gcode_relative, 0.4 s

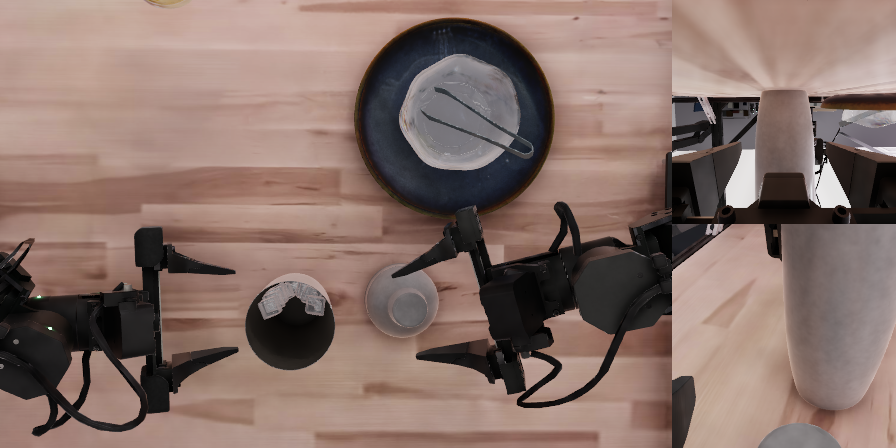R -106 -100 112, -28 91 -30, 96 29 -1, 79. L -113 96 57, 4 -97 -24, 100 4 1, 79. Camera -3 -6 722, -2 -2 -100, 0 -100 2

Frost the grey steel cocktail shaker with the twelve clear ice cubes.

M2
